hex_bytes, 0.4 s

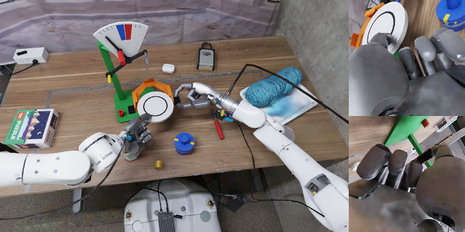R 13 655 449, -88 43 -20, 23 1 -97, 26, tips -43 -147 235, -42 -183 236, -14 -136 142, 7 -136 145, 23 -142 130. L -89 654 375, 66 10 75, -5 99 -9, 6, tips -32 156 226, -33 173 228, -12 139 144, 10 141 147, 28 145 133. Camera 788, 0 86 50, 100 0 0

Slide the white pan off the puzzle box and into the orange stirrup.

8037FE7FC800800800FFF80080080080080080080080080080080080080080080075F7F686A81B802827FFF800800800800800800800800800800800800800800800
